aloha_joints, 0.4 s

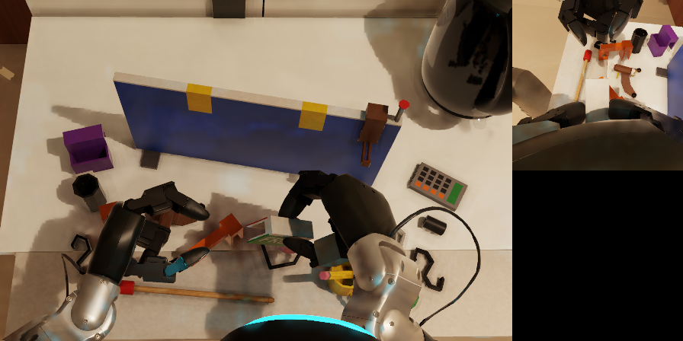R joints -23 -17 38 -39 -51 74 39, 257 -2 161, -11 79 -61, 98 18 6, 20, tips -30 70 125, -26 98 121, -56 44 54. L joints 5 67 -36 -26 -34 -11 33, 239 98 167, 20 -96 -22, 96 14 24, 29, tips 7 67 131, 4 102 134, 43 41 59. Camera 16 30 871, 40 2 -92, 10 -100 2
[0.096, 1.164, -0.632, -0.454, -0.596, -0.192, 0.574, 0.29, 0.007, 0.067, 0.131, 0.004, 0.102, 0.134, 0.043, 0.041, 0.059, -0.401, -0.305, 0.668, -0.685, -0.882, 1.300, 0.687, 0.21, -0.030, 0.070, 0.125, -0.026, 0.098, 0.121, -0.056, 0.044, 0.054]

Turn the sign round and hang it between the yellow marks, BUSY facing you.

[-0.141, 0.802, -0.817, -0.462, -0.578, 0.159, 0.706, 0.38, 0.007, 0.067, 0.131, 0.004, 0.102, 0.134, 0.043, 0.041, 0.059, -0.313, -0.246, 0.650, -0.728, -0.959, 1.230, 0.673, 0.03, -0.030, 0.070, 0.125, -0.026, 0.098, 0.121, -0.056, 0.044, 0.054]
